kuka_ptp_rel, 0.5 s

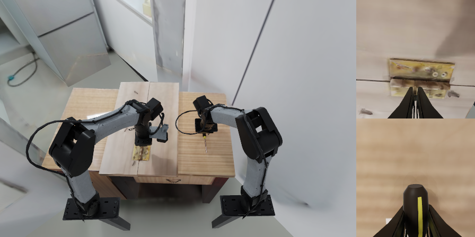R joints 25 111 66 -31 7 24, 358 -166 20, 26 -1 -97, 1 -100 2, 24. L joints -38 104 75 -61 0 50, 256 110 88, 0 0 -100, -100 -4 0, 7. Camera -151 -6 913, 54 -3 -84, -2 -100 2

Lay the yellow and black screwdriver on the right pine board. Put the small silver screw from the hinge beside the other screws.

R: PTP_REL {A1 0.01, A2 -1.07, A3 2.28, A4 -3.38, A5 0.09, A6 -0.09}
R: GRIP(0.0)
L: GRIP(0.0)
